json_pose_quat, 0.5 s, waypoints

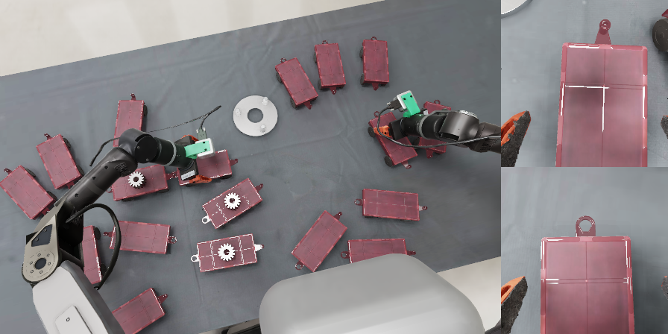R 479 -413 70, 50 6 -86, 13 -99 0, 98. L 512 139 67, -1 -50 -87, -100 2 0, 98. Camera 214 82 923, 28 -8 -96, -26 -97 0
{"right": {"position": [0.479, -0.413, 0.070], "rotation": [0.017, -0.964, -0.060, -0.260], "gripper": 0.098}, "left": {"position": [0.512, 0.139, 0.067], "rotation": [0.186, 0.676, -0.690, 0.180], "gripper": 0.098}}

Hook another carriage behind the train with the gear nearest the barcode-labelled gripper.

{"right": {"position": [0.479, -0.412, 0.033], "rotation": [0.016, -0.965, -0.059, -0.256], "gripper": 0.090}, "left": {"position": [0.506, 0.134, 0.032], "rotation": [0.188, 0.673, -0.694, 0.174], "gripper": 0.091}}
